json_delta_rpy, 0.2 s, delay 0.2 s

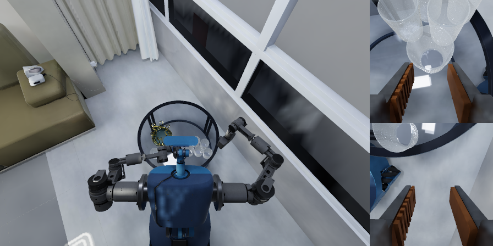R 385 -329 244, -3 0 -100, 66 -75 -2, 28. L 371 -24 165, 26 -55 -80, -92 -39 -4, 28. Camera -93 0 1500, 47 -2 -88, 1 -100 2

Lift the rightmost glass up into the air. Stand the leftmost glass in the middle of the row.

{"right": {"position": {"x": 7.4, "y": 24.7, "z": -38.6}, "rotation": {"roll": 0.4, "pitch": -0.2, "yaw": 3.0}, "grip": 0.40}, "left": {"position": {"x": -1.5, "y": -17.8, "z": -8.3}, "rotation": {"roll": -0.7, "pitch": -0.2, "yaw": -0.7}}}
